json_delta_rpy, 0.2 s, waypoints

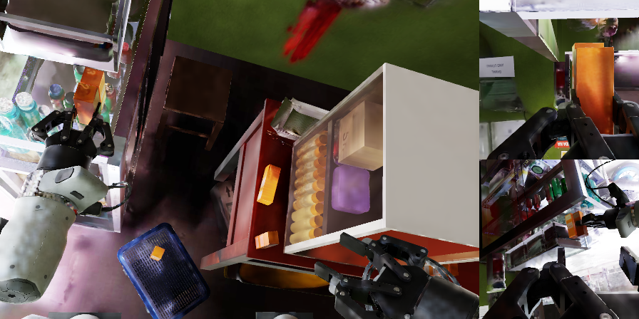R 181 -50 1272, 51 60 -62, -65 74 17, 58. L 453 310 1046, 96 -13 -26, 14 99 0, 32. Camera 129 216 1751, 33 -26 -91, 1 -96 27

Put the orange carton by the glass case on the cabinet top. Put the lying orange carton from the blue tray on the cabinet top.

{"right": {"position": {"x": -64.8, "y": 60.5, "z": 4.5}, "rotation": {"roll": -14.3, "pitch": -9.1, "yaw": -2.4}, "grip": 0.65}, "left": {"position": {"x": 1.6, "y": -0.5, "z": -10.6}, "rotation": {"roll": 0.4, "pitch": -0.1, "yaw": -0.2}, "grip": 0.00}}
